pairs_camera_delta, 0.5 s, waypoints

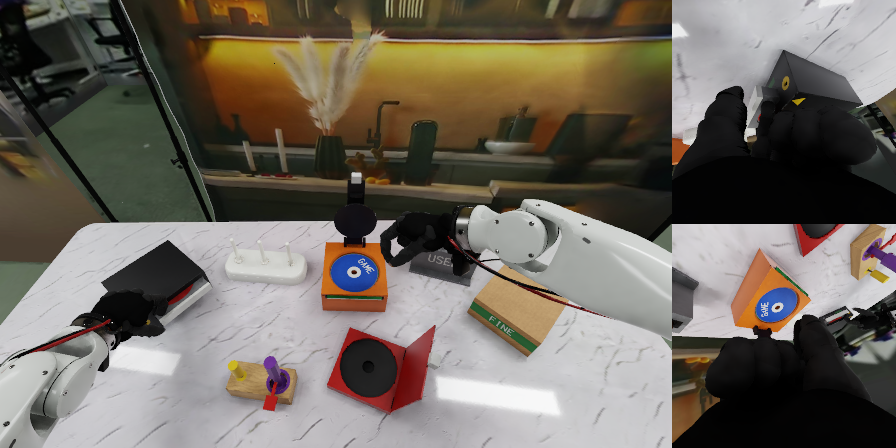R 103 74 629, -78 62 7, 24 39 -89, 0, tips 15 -142 183, 12 -160 185, 10 -130 121, 20 -128 110, 29 -125 98. L -396 219 694, 26 61 75, -36 -66 67, 32, tips -44 135 183, -41 186 184, -16 137 116, -2 136 108, 9 134 100. Camera 702, -2 -71 -71

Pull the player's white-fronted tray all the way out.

R: rotation rx=-0.1 ry=+0.0 rz=+0.0 thumb thumb_x=+0 thumb_y=+0 thumb_z=+0 index index_x=+0 index_y=-1 index_z=+0 | L: position x=+54 y=+31 z=-31 rotation rx=-0.2 ry=+0.1 rz=-0.2 grip=+2 thumb thumb_x=+0 thumb_y=+0 thumb_z=+0 index index_x=+0 index_y=+0 index_z=+0
